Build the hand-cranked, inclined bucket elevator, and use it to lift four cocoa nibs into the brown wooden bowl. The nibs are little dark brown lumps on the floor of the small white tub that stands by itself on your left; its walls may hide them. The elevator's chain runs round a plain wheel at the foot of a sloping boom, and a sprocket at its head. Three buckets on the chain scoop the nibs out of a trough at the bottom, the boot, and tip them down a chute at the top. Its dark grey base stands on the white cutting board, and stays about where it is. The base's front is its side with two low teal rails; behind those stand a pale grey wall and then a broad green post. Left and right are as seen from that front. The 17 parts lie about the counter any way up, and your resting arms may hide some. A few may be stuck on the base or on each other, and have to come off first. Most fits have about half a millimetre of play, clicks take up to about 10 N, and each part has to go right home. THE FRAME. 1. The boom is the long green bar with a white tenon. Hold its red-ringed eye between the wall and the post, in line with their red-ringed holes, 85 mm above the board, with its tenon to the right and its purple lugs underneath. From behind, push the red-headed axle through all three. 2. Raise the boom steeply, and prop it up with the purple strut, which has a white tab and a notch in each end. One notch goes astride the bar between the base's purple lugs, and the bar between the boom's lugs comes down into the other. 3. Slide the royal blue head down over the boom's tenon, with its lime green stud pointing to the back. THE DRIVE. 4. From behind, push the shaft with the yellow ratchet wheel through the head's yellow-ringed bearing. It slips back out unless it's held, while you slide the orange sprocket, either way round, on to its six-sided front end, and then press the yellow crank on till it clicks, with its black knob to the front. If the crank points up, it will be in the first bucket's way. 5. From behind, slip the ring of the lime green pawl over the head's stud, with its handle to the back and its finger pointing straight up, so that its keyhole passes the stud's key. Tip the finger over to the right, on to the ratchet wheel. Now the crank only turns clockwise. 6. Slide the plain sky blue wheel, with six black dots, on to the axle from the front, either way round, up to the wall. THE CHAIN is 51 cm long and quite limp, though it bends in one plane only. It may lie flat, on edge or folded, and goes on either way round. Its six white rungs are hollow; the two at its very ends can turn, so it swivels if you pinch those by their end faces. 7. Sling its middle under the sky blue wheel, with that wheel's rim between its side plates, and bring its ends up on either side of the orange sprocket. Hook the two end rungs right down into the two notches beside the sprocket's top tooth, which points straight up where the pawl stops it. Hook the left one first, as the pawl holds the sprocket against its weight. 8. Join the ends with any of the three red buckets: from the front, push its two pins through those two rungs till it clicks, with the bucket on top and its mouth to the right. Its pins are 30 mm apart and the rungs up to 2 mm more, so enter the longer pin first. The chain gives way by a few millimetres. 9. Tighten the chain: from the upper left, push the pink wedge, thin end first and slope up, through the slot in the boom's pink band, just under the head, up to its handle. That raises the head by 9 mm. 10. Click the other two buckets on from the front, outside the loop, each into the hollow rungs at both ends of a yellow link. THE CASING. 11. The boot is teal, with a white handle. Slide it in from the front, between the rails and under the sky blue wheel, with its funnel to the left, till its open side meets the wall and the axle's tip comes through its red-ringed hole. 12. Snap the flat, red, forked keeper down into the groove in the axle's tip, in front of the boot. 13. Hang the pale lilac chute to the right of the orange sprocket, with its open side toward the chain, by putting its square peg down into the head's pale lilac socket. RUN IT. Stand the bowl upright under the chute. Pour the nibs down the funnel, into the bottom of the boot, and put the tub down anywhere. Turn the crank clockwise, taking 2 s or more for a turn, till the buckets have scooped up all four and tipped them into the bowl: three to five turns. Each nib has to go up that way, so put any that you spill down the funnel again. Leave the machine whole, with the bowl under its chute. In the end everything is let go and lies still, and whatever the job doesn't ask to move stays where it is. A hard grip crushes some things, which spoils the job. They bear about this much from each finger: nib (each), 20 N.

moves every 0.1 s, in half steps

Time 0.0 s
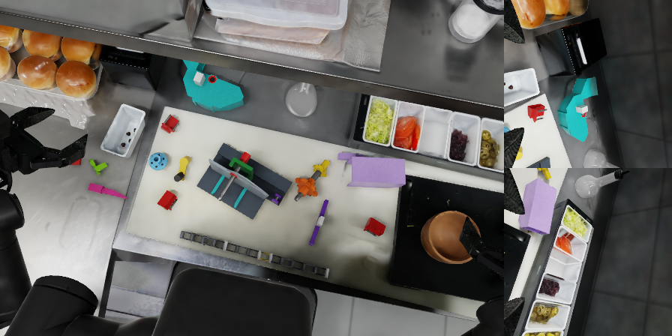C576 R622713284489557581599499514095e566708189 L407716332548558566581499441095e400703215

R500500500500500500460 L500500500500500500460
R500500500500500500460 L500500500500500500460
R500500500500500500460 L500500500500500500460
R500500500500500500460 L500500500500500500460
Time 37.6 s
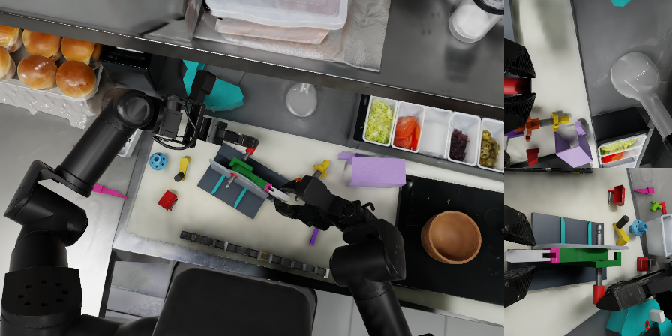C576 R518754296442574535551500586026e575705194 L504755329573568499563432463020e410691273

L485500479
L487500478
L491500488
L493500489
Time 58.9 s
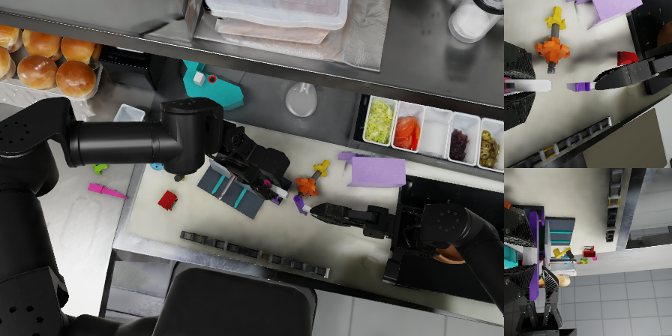C576 R536744285406526522477404514022e612669219 L518745296549582471448500415015e409664292

L491476506487498480490
L491472506487500478490
L492476508487500480490
L490478508487500480490
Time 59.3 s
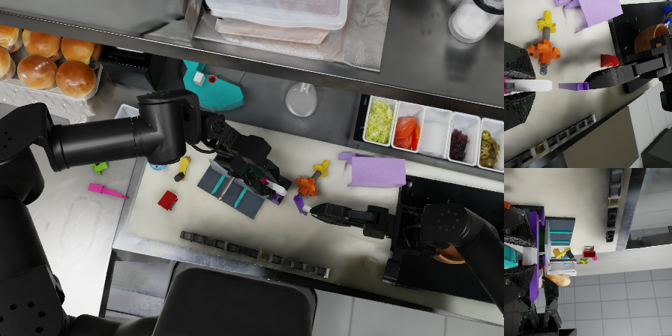C576 R536744285406526522477404514022e612669219 L516740297560572464448500415015e403665289

L488474509487498476490
L488478509487498480490
L488480509487498480490
L486478509487500478490
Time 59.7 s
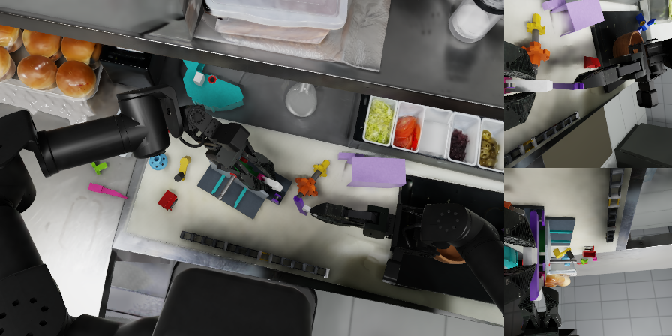C576 R536744285406526522477404514022e612669219 L514735299569558458448500415015e399668285

L486480509487500480490
L484482512487498480490
L482480512487498478490
L484484510489498480490
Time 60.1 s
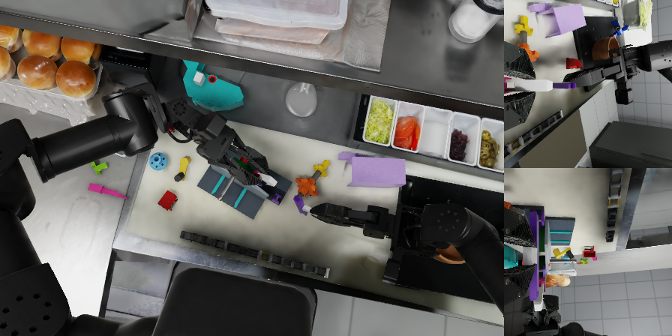C576 R536744285406526522477404514022e612669219 L511731300577544454448500414015e397671283

R491500506 L488488509491500486490
R480502513 L490490508491500488490
R471502517 L489492507493500489490
R471502517 L489492507493500489490
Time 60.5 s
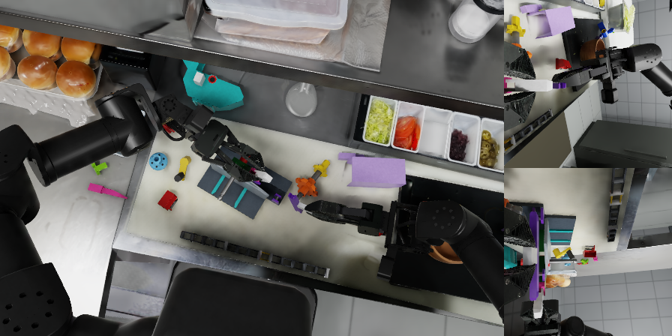C576 R533745287406526522477404514022e611670221 L508729302580534451448500415015e398674281

R473502518502502500490 L489492507493500489490
R481500515 L493494506496500491490
R479500509 L493494506496500491490
R478502511 L491494506494500491490
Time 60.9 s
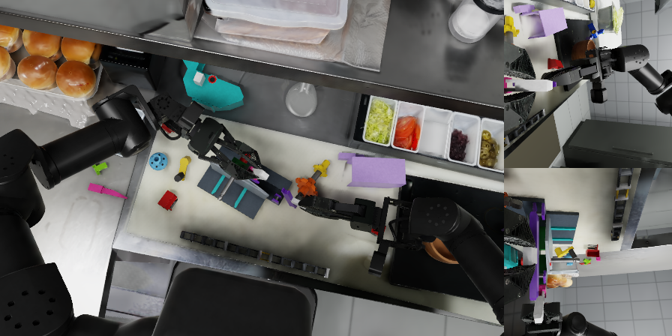C576 R529745289406526523476404514022e610671222 L507728303582526450448500415015e399676281

R476502511 L491494506494498491490
R478502513500502502490 L491494506494498493490
R480500513 L493496506496500493490
R481502508 L493496504496500493490
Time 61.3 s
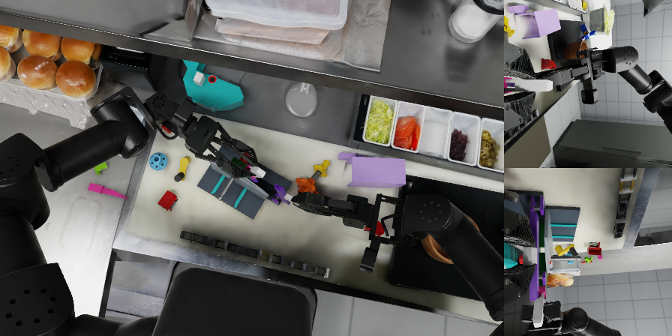C576 R525745292406526524477404514022e608673223 L505727304584520449448500414015e401678280

R485502507 L493496506496500493490
R485502507 L495496505497500495490
R489500507 L497498503
R491500506
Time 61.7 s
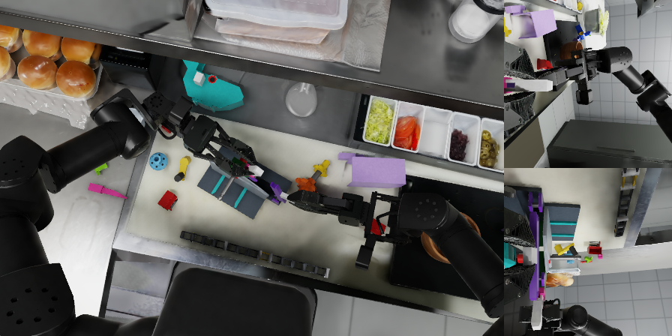C576 R523746293406526524477404514022e607674224 L504727304584517449448500414015e402679280

R491502506
R489504507
R489504507
R491504506500502500490
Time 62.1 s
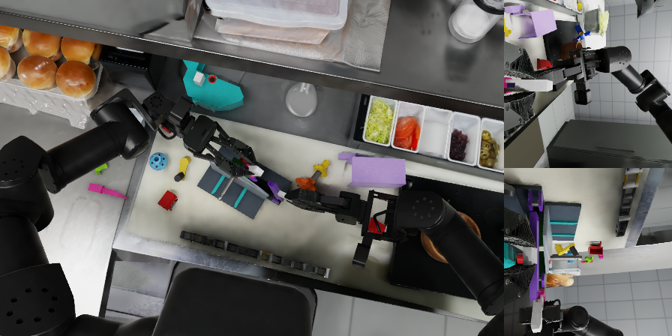C576 R522746294406526524477404514022e606674225 L504727304584517449448500414015e402679280

R491504504
R490502502
R489502505
R489502505
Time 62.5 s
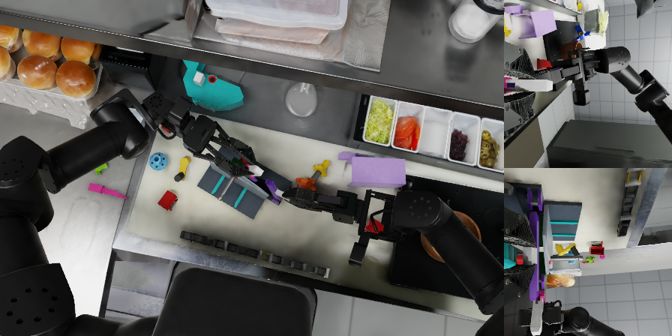C576 R520747295407526524477404514022e606675226 L504727304584517449448500414015e402679279

R491504506
R491504506
R491504504
R492502502
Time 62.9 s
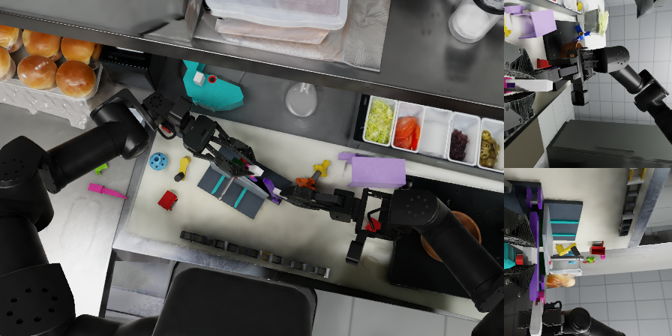C576 R519747296407526525477404514022e605676226 L504726304584517449448500414015e402679279

hold
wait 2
R498502498500504500490
R500506498
R503508495
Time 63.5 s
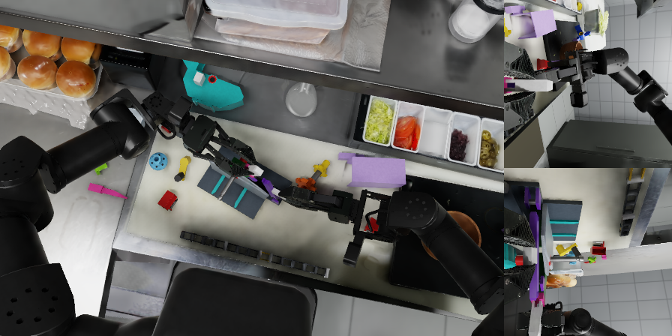C576 R518748295407526526477404514022e605676226 L504726304584517449448500414015e402679279

R504508499
R502508500
R500510498
R500508498
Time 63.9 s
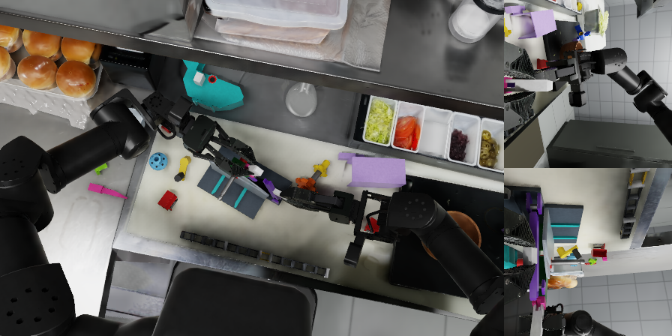C576 R519750295407526526477404514022e605677226 L504726304584517449448500414015e402679279

R500508498
R502508500
R502510500
R500510498
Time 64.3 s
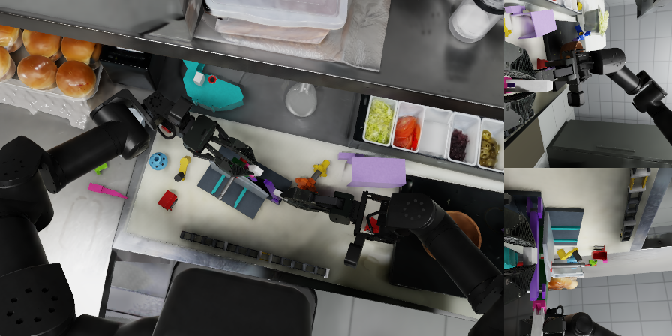C576 R519751295407526526477404514022e604677226 L504726304584517449448500414015e402679279

R500508498
R500504498
hold
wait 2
R500504498
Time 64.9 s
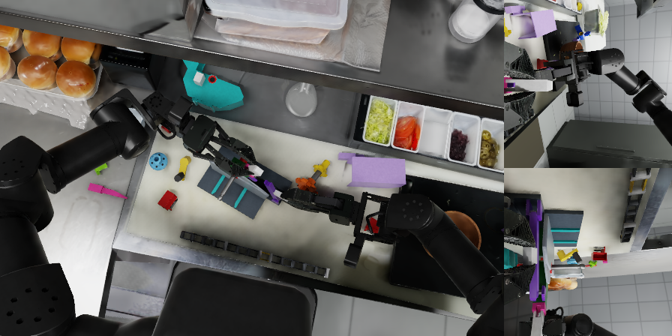C576 R520752295407526526477404514022e604678226 L504726304584517449448500414015e402679279

R500508498
R502510498
R502510498
R502512498
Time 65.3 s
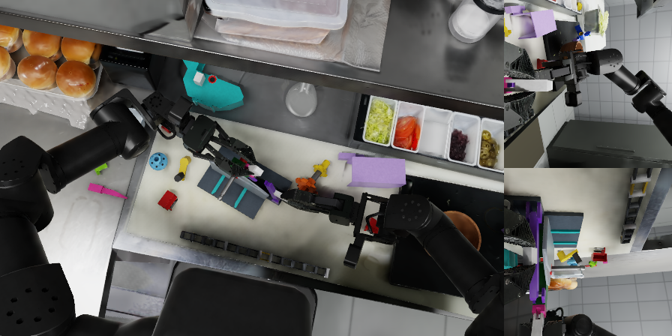C576 R520753295407525526478404514022e603678227 L504726304584517449448500414015e402679279

R502510498
R502506498
hold
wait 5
R498502500499502494490
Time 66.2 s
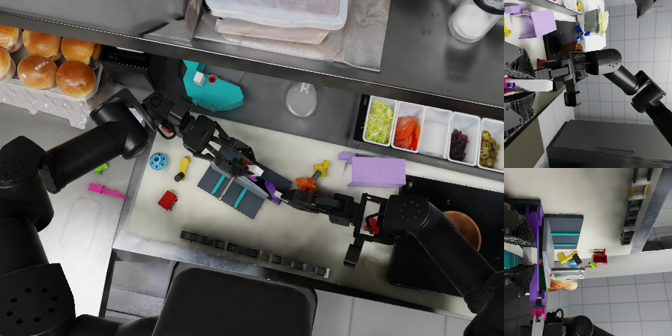C576 R520754295407526527477404514022e603678227 L504726304584517449448500414015e402679279

R494502501495502489490
R495500503493500485490
R495500503491498486490
R497500503493498489490
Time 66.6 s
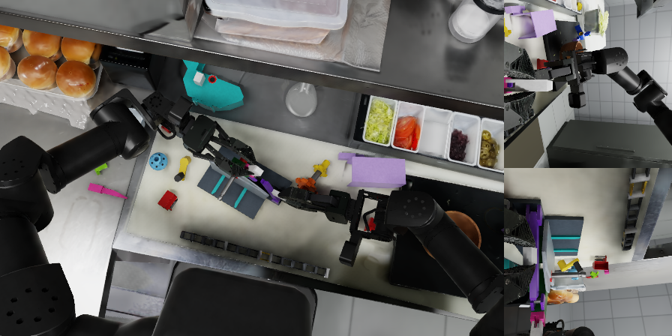C576 R518754296410535525469407519022e605677226 L504726304584517449448500414015e402679279

R496500501495500489490
R494502501493500485490
R495502503493500485490
R495502503493500485490
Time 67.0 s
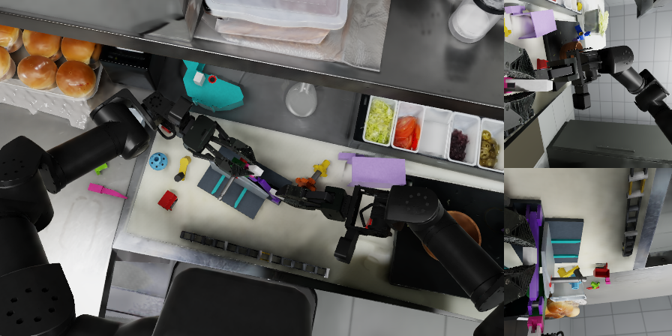C576 R517754296414544524461411524022e606675226 L504726304584517449448500414015e402679279

R494502501493500487490
R498500500497498495490
hold
hold
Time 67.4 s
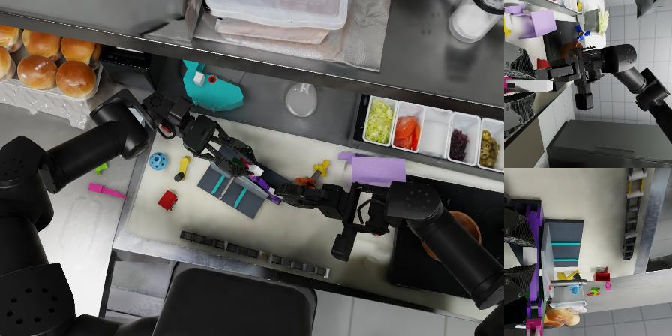C576 R516754297415548522458413526022e606675227 L504726304584517449448500414015e401679279

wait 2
L502502500
L504502499501498504490
L507506496504498509490
L508506492507500511490
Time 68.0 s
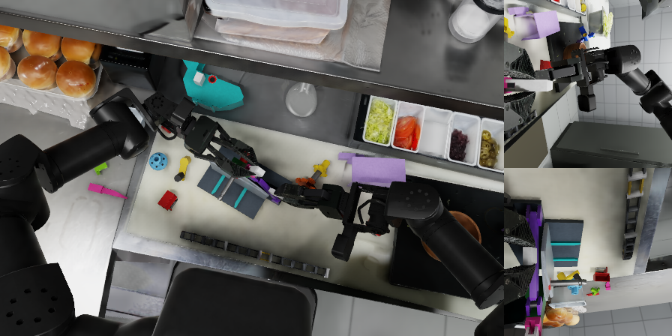C576 R517754297415548522458413526022e606675227 L505727304584521450449500414015e400678280

L508506492506502509490
L505504495503502505490
L505504497503500505490
L505506497504500507490
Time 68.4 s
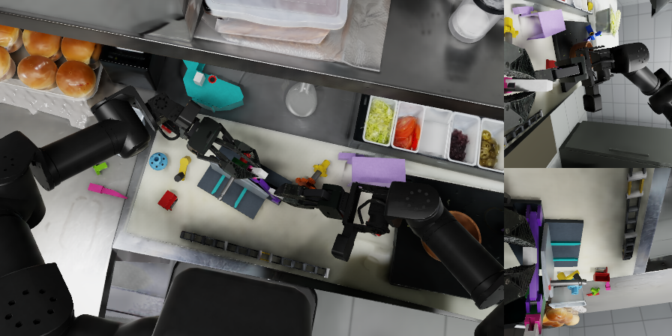C576 R517754297415548522458413526022e606674227 L506728303583526451449500414015e399676280

L507506494504500509490
L507506494504500509490
L503502495503500505490
hold
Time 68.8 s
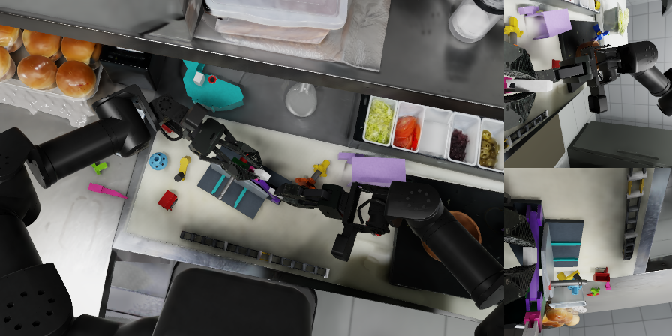C576 R517754297415548522458413526022e606674227 L508729302582531452449500414015e398674281

hold
hold
hold
L505506497503502505490
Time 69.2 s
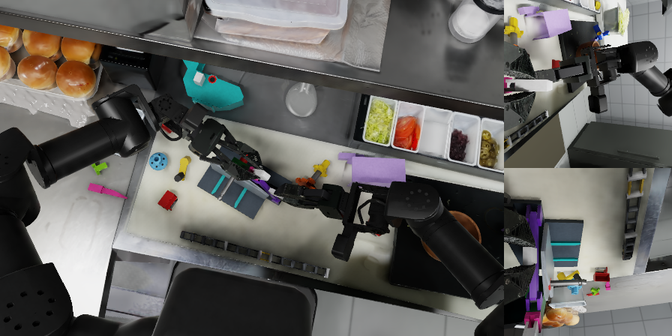C576 R517754297415548522458413526022e606674227 L508729302582532452449500414015e398674281

L509508494506502509490
L509508494506500509490
L503504497503500505490
L503504497503500505490
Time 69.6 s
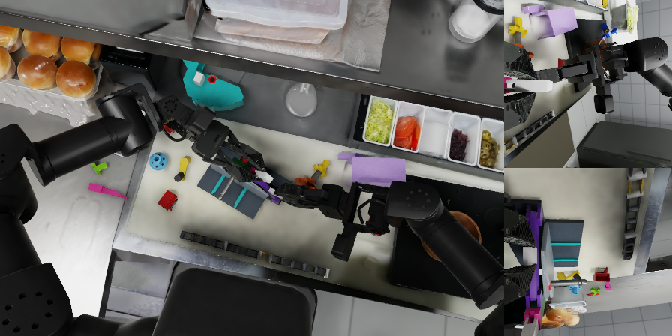C576 R517754297415548522458413526022e606674227 L509730301580538453449500414015e397672282

L505506497504500507490
L507508496504500509490
L507506496504500507490
L503504497
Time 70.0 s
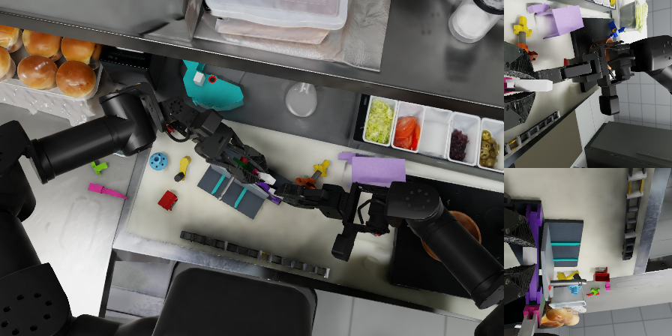C576 R517754297415548522458413526022e606674227 L510731301578543454449500414015e397671282

hold
hold
hold
hold
R500502500500500500514 L502502498500500502514
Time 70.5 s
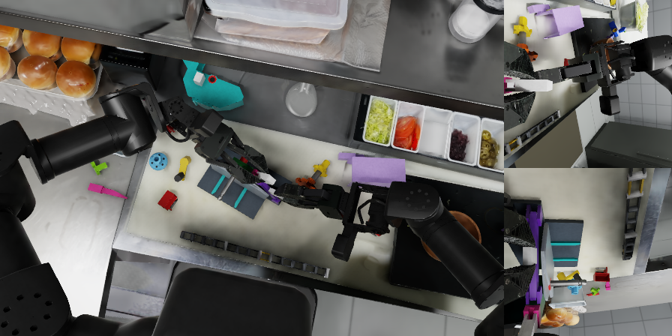C576 R517754297415548522458413526022e606675227 L510731301577543454449500414015e397671282

R500502500500500500512 L500502498500500502513
R500500500500500500510 L500500498500500500512
R498496502 L500498500500500500505
R497494505
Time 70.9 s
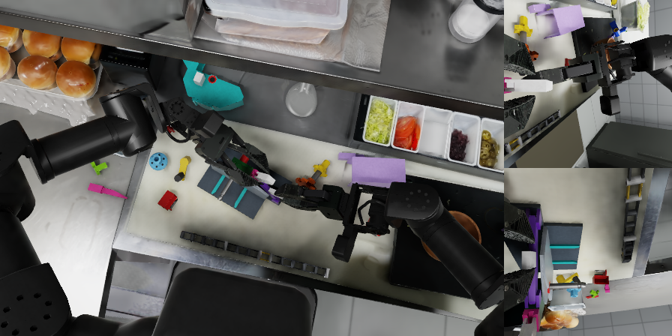C576 R517755296415549521457414526032e606675227 L510731301577544454449500414027e397671282

R497494505
R497494505
R499496504
R504494501 L495496503
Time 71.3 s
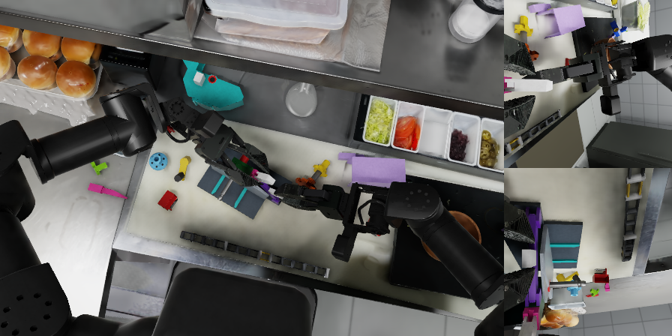C576 R517754296415548522457413526032e606674227 L510731301577544454449499414027e397671282

R510492500 L489494507
R514490497 L488492509
R514492499 L490492508
R514492497 L492494508
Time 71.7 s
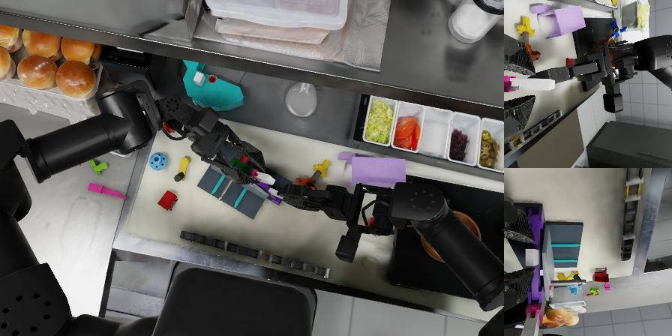C576 R519753296415548522457413526032e607673226 L508730302577544454449499414027e396670282

R512494499 L492494508
R510494500 L492494508
R510494498 L492496508
R510494498 L493496508
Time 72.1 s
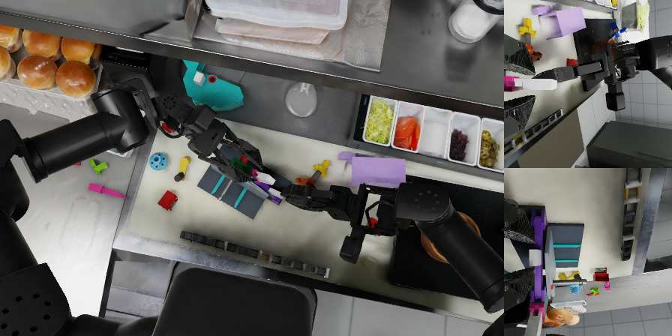C576 R521752295415548522457413526032e608672225 L506729302577544454449499414027e395669282

R510494498 L493494508
R508492500 L493494508
R510492500 L492494508
R510494500 L491496506
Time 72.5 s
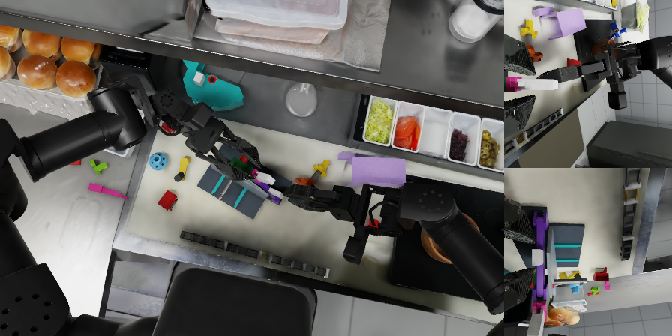C576 R522751295415548522457413526032e609671225 L505729303577544454449499414027e395669282

R510494498 L492496508
R510494498 L493496508
R510494498 L493494508
R506496501 L495496505
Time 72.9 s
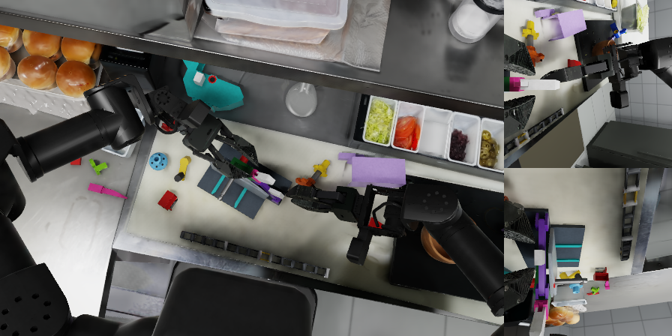C576 R524750294415548522457413526032e609671224 L504728304577544454449499414027e394668282

L498498502
hold
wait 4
L442510527504496501500e478496484
L308532567512488510500e431480448
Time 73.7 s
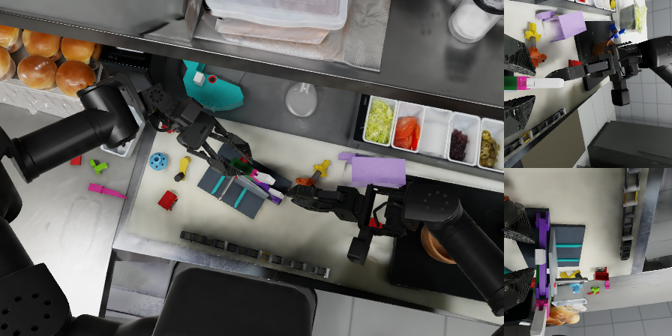C576 R524750295415548522457413526032e609670224 L495728307577545455449502414027e391667279

L184550582518482525500e398458418
L281536548511486520500e433468445
L363516518507492515500e462476465
L440504499504500507500e484490485
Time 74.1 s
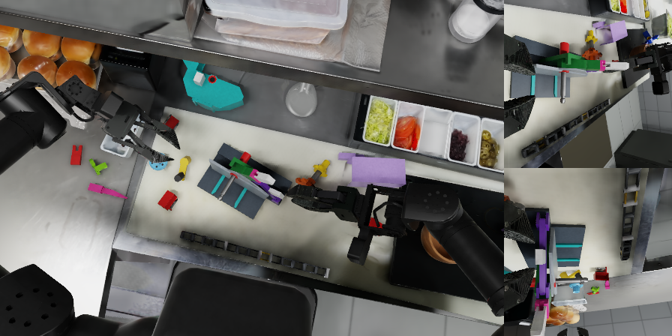C576 R524750295415548522457413526032e609670224 L455734316574557465455503411027e379662270

L461506507501496506500
hold
L503502497
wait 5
R534504523503510493500e508494490
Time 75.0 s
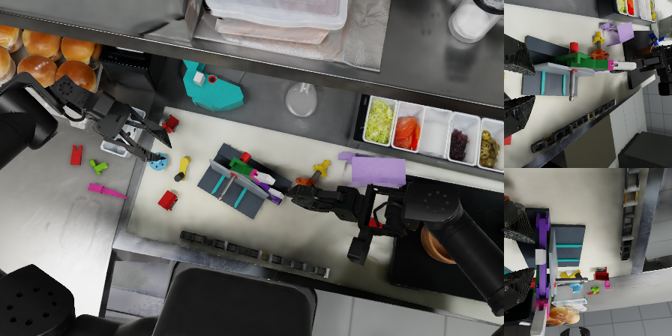C576 R525750295416549523457413526033e610670223 L453734316574558465456503410027e378661268

R628508576507532476500e522478469
R753502624510556455500e537458445
R693496586507540468500e526468459
R738474576506548464500e526458453
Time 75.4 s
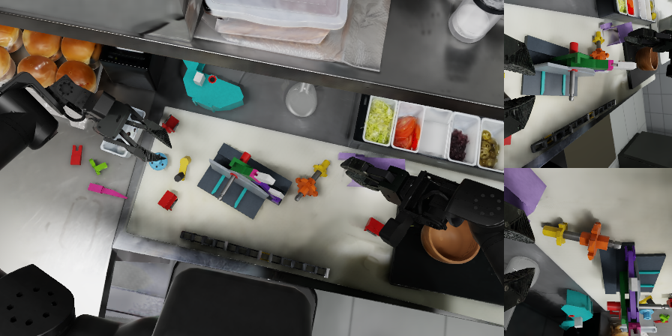C576 R562749314439564547447423535033e615663216 L453734316573558465456503410027e378661268

R813450572506564454500e530444442
R747450550507548466500e523454454
R694448514504536472500e515462464
R650458504501530477500e510470471
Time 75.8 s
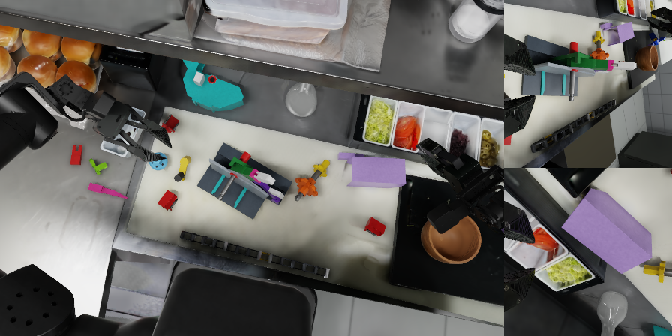C576 R609739323474572564444435551033e619656208 L453734316573558465456503410027e378661268

R605464503503520485500e508478480
R522496497
R499506496
R498504498
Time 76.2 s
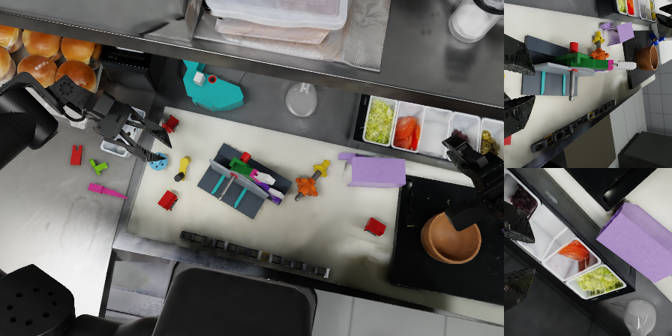C576 R618736323481573566444436553033e619653206 L453734316573558465456503410027e378661268

R498504498
R498504498
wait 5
R528520477490502492500e502496498
R597562413468510474500e503486487
R680592331445518457500e506474472
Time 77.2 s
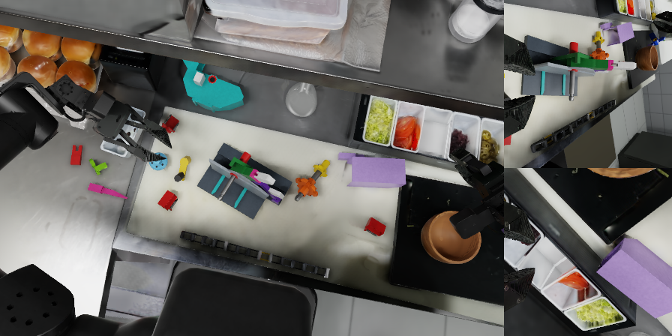C576 R630745311493584554440453564033e620652205 L453734316573558465456503410027e378661268

R726584272433522447500e508466463
R641544350458514468500e505476476
R614518368465512473500e504480481
R597508382468510476500e502484483
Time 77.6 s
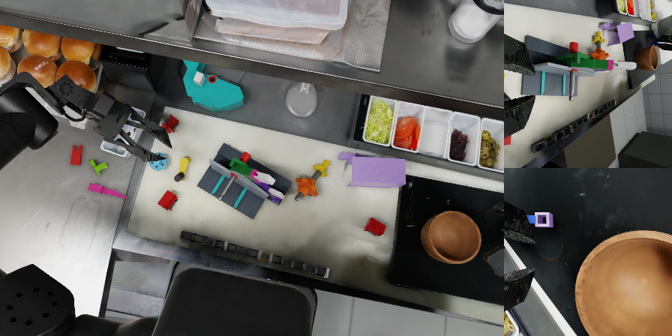C576 R660754279520595524440492580033e621648200 L453734316573558465456503410027e378661268

R567500424482508485500e501486487
R514500480
hold
hold
